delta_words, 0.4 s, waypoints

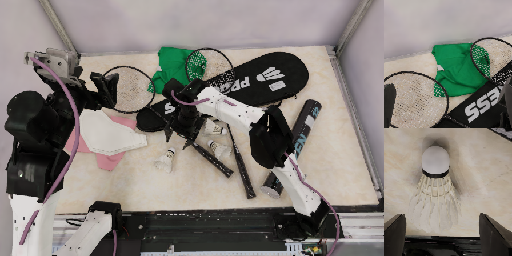R -84 868 426, -23 97 -3, 89 20 -41, 54. L -234 482 410, 24 -2 97, 97 0 -24, 86. Camera 953, -3 88 48, 100 4 0

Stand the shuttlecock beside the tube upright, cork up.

R left 11 down 9 near 19 tipnear 6 cw 1 tipright 2 close 1 L left 7 down 2 away 4 tipaway 2 cw 3 tipleft 1 open 1
